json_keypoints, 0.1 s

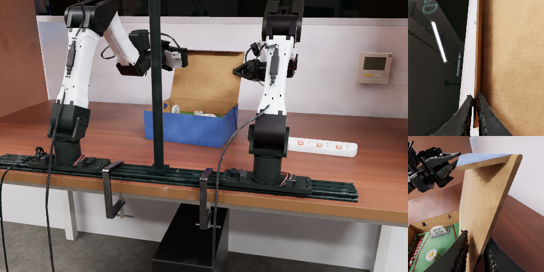R 500 -117 200, 26 96 -11, 93 -28 -24, 13. L 526 83 266, 75 -64 15, 18 -2 -98, 4. Camera -749 -257 367, 93 19 -31, 20 -98 1
{"right": {"points": [469.1, -232.4, 213.3, 484.4, -112.6, 203.7, 515.2, -121.8, 195.6]}, "left": {"points": [435.3, 159.7, 247.8, 527.9, 82.7, 254.5, 523.6, 83.3, 277.7]}}

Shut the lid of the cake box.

{"right": {"points": [469.1, -232.4, 213.3, 485.3, -112.9, 203.4, 514.6, -121.6, 195.7]}, "left": {"points": [433.1, 159.8, 261.8, 527.3, 83.6, 250.0, 523.9, 83.8, 290.0]}}
